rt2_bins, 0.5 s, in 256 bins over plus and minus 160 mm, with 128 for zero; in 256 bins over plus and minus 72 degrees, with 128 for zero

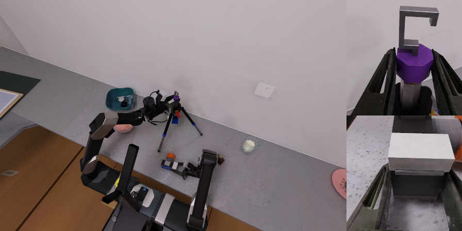R 226 -123 27, -9 97 -22, 100 9 0, 42. L 468 -13 370, 89 -46 0, -46 -89 3, 31. Camera -161 -277 1152, 54 24 -81, 41 -91 0

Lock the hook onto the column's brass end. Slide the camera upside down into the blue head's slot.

0 128 128 128 128 128 128 255 128 128 122 129 128 128 255
